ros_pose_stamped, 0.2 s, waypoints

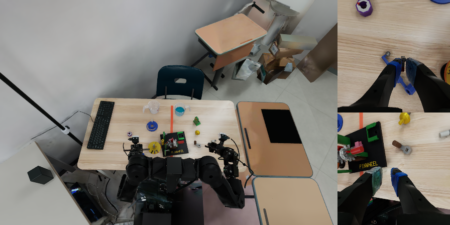R 215 -237 210, 57 33 -75, 0 -91 -41, 10. L 237 233 88, 64 5 -77, 9 -100 1, 6. Camera -172 31 1268, 50 0 -87, 3 -100 2
right_pose: {position: {x: 0.2147, y: -0.2371, z: 0.2102}, orientation: {x: -0.934, y: 0.064, z: -0.290, w: 0.198}}
right_gripper: {position: 0.0103}
left_pose: {position: {x: 0.2369, y: 0.2334, z: 0.0878}, orientation: {x: -0.939, y: -0.042, z: -0.341, w: 0.012}}
left_gripper: {position: 0.0061}

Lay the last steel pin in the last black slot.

right_pose: {position: {x: 0.2148, y: -0.2368, z: 0.2102}, orientation: {x: -0.934, y: 0.064, z: -0.290, w: 0.198}}
right_gripper: {position: 0.0096}
left_pose: {position: {x: 0.2257, y: 0.2149, z: 0.0972}, orientation: {x: -0.940, y: 0.004, z: -0.341, w: -0.004}}
left_gripper: {position: 0.0000}
